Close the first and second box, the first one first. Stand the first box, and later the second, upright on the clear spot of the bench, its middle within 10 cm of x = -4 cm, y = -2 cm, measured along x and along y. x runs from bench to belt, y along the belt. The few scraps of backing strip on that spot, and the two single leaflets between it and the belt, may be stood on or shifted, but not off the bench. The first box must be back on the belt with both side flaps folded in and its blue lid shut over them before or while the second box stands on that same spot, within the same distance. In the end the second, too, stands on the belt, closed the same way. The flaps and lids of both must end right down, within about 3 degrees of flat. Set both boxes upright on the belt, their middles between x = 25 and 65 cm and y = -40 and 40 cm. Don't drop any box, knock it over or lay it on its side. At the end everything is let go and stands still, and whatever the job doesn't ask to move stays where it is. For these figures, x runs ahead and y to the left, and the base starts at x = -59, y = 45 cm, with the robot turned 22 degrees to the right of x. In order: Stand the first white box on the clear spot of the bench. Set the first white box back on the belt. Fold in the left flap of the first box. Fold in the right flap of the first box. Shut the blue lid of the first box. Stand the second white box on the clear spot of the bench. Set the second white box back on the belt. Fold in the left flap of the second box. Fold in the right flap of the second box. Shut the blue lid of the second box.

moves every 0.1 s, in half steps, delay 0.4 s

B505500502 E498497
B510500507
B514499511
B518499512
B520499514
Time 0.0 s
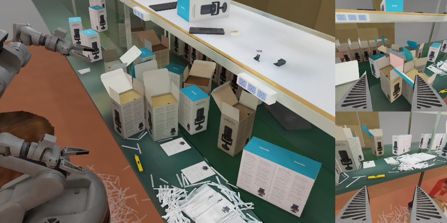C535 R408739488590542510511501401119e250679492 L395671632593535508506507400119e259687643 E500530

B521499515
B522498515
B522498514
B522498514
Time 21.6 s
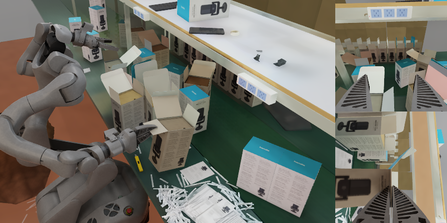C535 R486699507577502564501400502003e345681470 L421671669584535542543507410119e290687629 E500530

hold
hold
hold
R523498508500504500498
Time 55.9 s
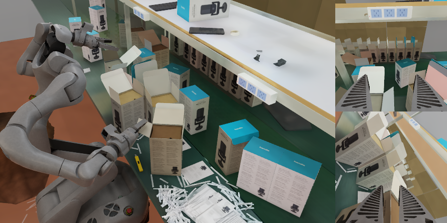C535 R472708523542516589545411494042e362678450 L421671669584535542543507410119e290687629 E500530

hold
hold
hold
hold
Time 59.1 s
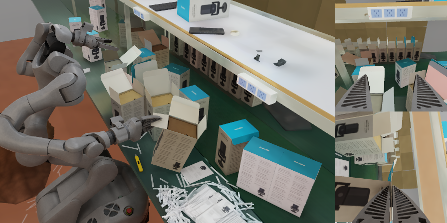C535 R491697519578508562511401499004e344682472 L421671669584535542543507410119e290687629 E500530

R501494503
R500496500
hold
hold
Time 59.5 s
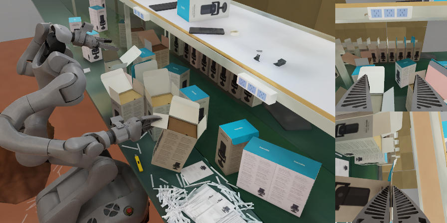C535 R491696520578508562511401499004e344682472 L421671669584535542543507410119e290687629 E500530

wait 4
R512498520501502498497
R524494540501504498497
R534492556499506497497
R537494558498506495497
R537492558500506496497
R540490557500508496497e519544524
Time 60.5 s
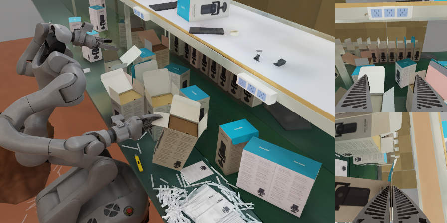C535 R494696523579507562510401498004e344684474 L421671669584535542543507410119e290687629 E500530

R543488556500506496497e529548518
R544490554
R546490554500498496497
R550488551498496495497
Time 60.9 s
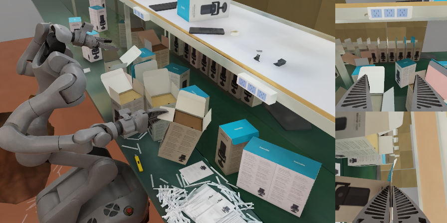C535 R501696535581506558508400498004e348693479 L421671669584535542543507410119e290687629 E500530

R557492543497492496497
R562492537500488496497
R567492528500480496497
R569494523499476497497
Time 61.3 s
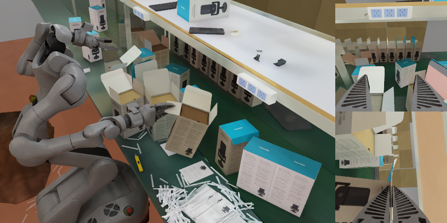C535 R509695546581505558508400498004e358704480 L421671669584535542543507410119e290687629 E500530

R568492526497474496497
R565490527497474496497
R566492525497476496497
R567492528497478496497
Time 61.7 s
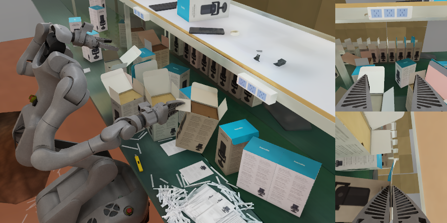C535 R523696551574504567508400498004e379714474 L421671669584535542543507410119e290687629 E500530

R565492532496478498497
R562488532499478497497
R562490523497482496497
R564492515497484496497
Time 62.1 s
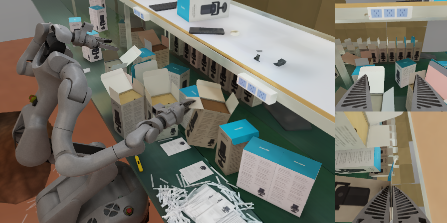C535 R536695556561504579507400500004e405716468 L421671669584535542543507410119e290687629 E500530

R564496498499488497497
R564500481499492497497
R555508472
R545510469
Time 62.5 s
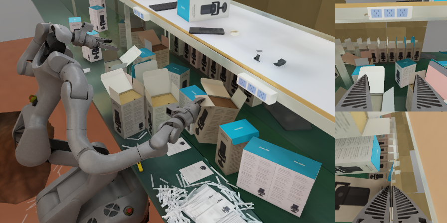C535 R548696561550505587508400501004e427712467 L421671669584535542543507410119e290687629 E500530

R526522480
R513526493
R502524501
R501518503
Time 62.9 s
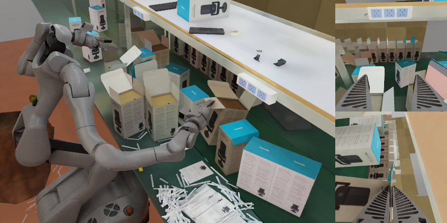C535 R558699556547504588507400501004e439708469 L421671669584535542543507410119e290687629 E500530

R493512501
R488510498498500504497
R464520490494500511497e467494467
R447528484493500517497
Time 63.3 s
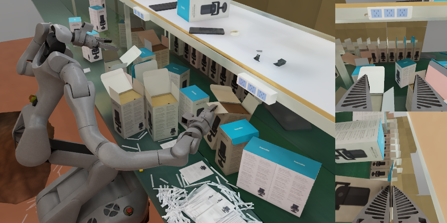C535 R560703555547504588506400501004e441708469 L421671669584535542543507410119e290687629 E500530

R439538482492498520497
R439540482490498520497
R446538483491500513497
R452536484494500511497
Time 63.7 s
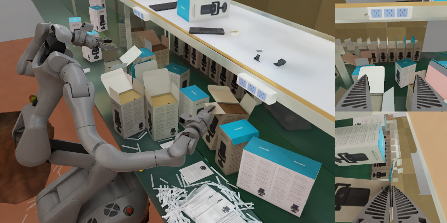C535 R553704553546509588514401502003e435708465 L420671669584535542543507410119e290687629 E500530

R472526490496500507523
R490518497496500503523
R501512498496504500538
R502510496496506500525
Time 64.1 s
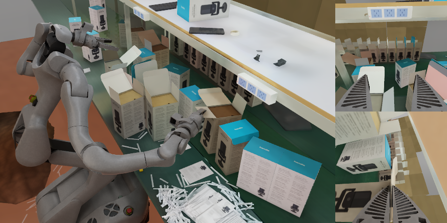C535 R544708550545515588521402506003e428706460 L421671669584535542543507410119e290687629 E500530

R504498497488510498534
R505488498481516497524
R504480502479518498536
R503480499479520498527
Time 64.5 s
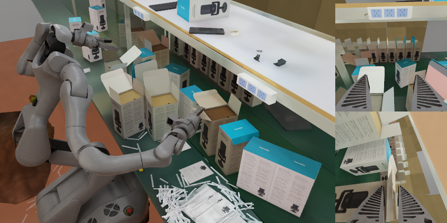C535 R543707550546515587521402505046e424706458 L421671669584535542543507410119e290687629 E500530

R505476498477520497538
R505474498478520500527
R504488497487512500513
R501502498494504499500
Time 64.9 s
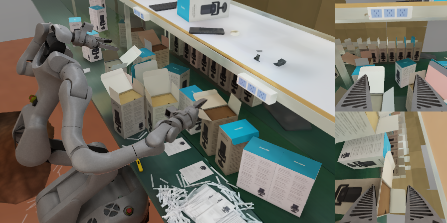C535 R544700550557523579519403515093e420706456 L421671669584535542543507410119e290687629 E500530

R503512495
R503512495
R501514494
R501514494
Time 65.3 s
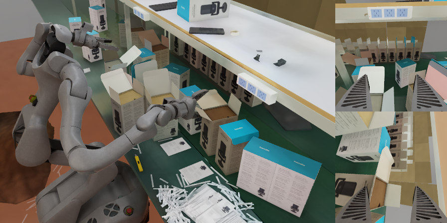C535 R545695551564529572519404521119e419705455 L421671669584535542543507410119e290687629 E500530

R502510496
R501506498
hold
hold
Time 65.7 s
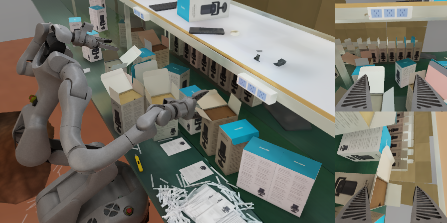C535 R545696550564529571519404522119e419705455 L421671669584535542543507410119e290687629 E500530

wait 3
R506472505500498500500
R513444509
R536430514501496498500
R549436519
R559462522
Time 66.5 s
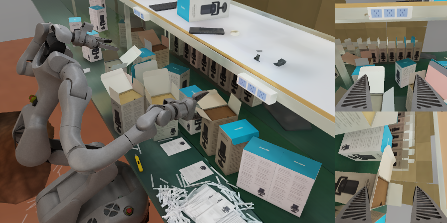C535 R545697551563531571520405524119e421704455 L421671669584535542543507410119e290687629 E500530

R562484523
R556508518
R549520514
R539534511
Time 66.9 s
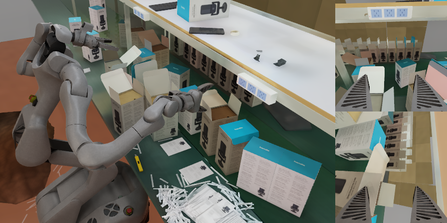C535 R553688554562532572520405524119e431700455 L421671669584535542543507410119e290687629 E500530

R533538510
R544480511501508498500
R555428511501516498500
R565398509502520496500
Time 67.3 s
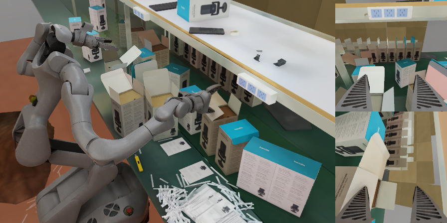C535 R563695557562531572520405524119e439697457 L421671669584535542543507410119e290687629 E500530

R564386515502520496500e567450514
R564398515502516496500e569452520
R565406514503514495500
R569428515503510495500
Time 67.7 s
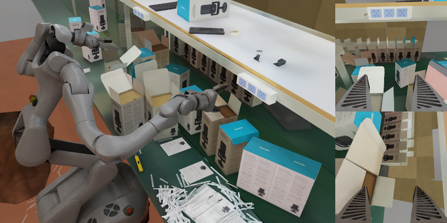C535 R573688559569531566523405522119e446694459 L421671669584535542542507410119e290687629 E500530

R570442516504506493500
R570458516504504493500e548502554
R568468522505500496500e546508560
R562486528
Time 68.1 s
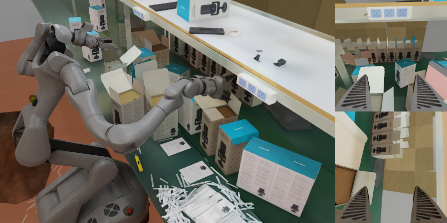C535 R586677563575532558525405520119e459687466 L421671669584535542542507410119e290687629 E500530

R564488524
R550510521
R536526517
R508534506
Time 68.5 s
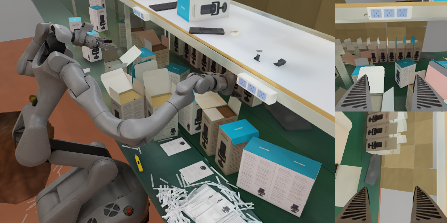C535 R598677566576531557525405519119e466688474 L421671669584535542543507410119e290687629 E500530

R485528499
R464520491
R454512485
R448514482
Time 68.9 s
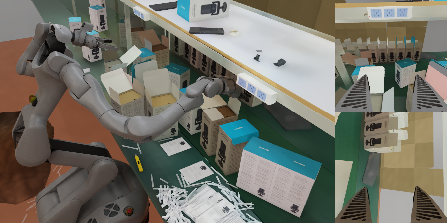C535 R605682568576530558523404518119e468689479 L421671669584535542543507410119e290687629 E500530

R447516484
R444520482
R439524479
R438538481
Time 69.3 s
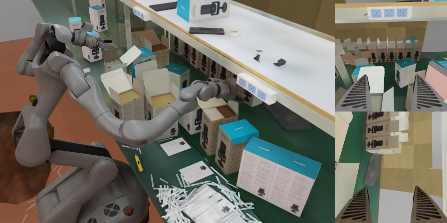C535 R597684566576529558522404518119e463690473 L421671669584535542543507410119e290687629 E500530

R439548484e446522470
R448554487e451530481
R455560490
R471546494
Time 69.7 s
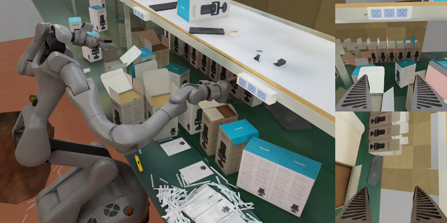C535 R585686561576528558522404518119e453692463 L421671669584535542543507410119e290687629 E500530

R486536497
R478496500
R461466502
R457454505
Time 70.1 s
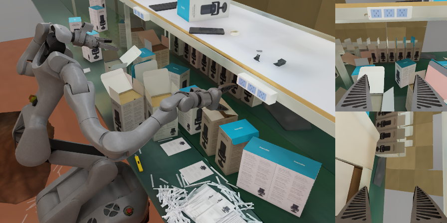C535 R578695559576530558523404518119e446694460 L421671669584535542543507410119e290687629 E500530

R459452506
R475470505
R491494504
hold
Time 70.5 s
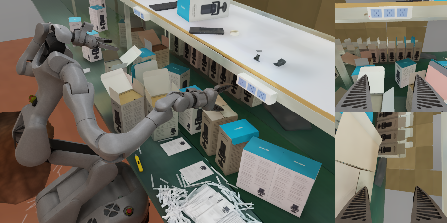C535 R572690559576529558523404518119e443695458 L421671669584535542543507410119e290687629 E500530

hold
hold
R477506506500494500500
R455514513499488502500
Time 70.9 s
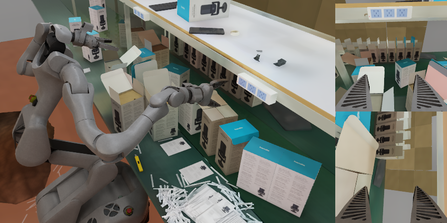C535 R569687560576529558523404518119e442695457 L421671669584535542543507410119e290687629 E500530

R438520520498484504500
R433516520498482504500
R431516520498482504500
R431514520496482503500
R432514523497482501500
R434514527499482502500
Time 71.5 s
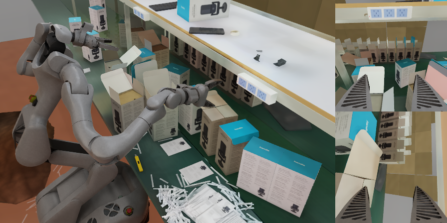C535 R559688562570530565522405521119e437696456 L421671669584535542543507410119e290687629 E500530

R445520532499486502500
R454524537499490502500
R466534543500494500500
R480538546
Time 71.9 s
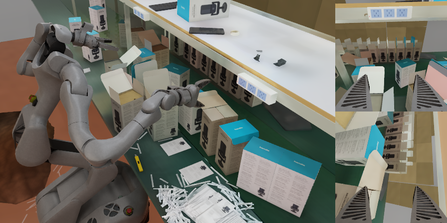C535 R546691567561532572520405525119e432698454 L421671669584535542543507410119e290687629 E500530

R486540545
R489534542
R517510532
R545482521
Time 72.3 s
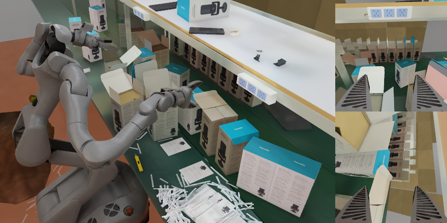C535 R538699575557533575521406526119e431699454 L421671669584535542543507410119e290687629 E500530

R561480516
R561492518
R537462515e545480510
R514424512e538474504
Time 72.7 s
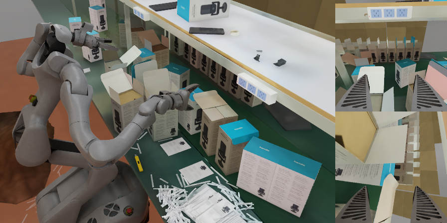C535 R540704582557534575521406527119e434699456 L421671669584535542543507410119e290687629 E500530

R509420500
R512424490
R518434478
R521442468
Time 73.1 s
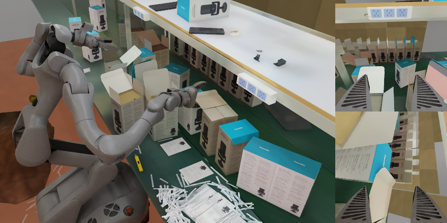C535 R547699585557534575521406526119e442696458 L421671669584535542543507410119e290687629 E500530

R527456457
R528466451
R527484444
R526494441
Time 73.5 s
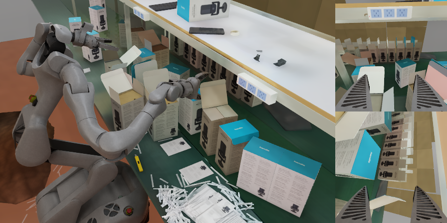C535 R550686580558533575520405526119e445693458 L421671669584535542543507410119e290687629 E500530

R526512441
R526520441
R523532447
R520540452
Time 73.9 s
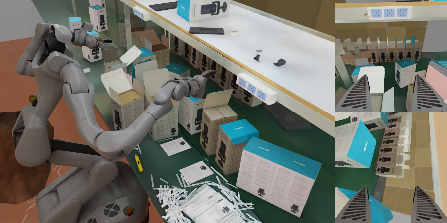C535 R556680569558532575519405526119e445692457 L421671669584535542543507410119e290687629 E500530

R518544462
R515546472
R511546483
R507544490
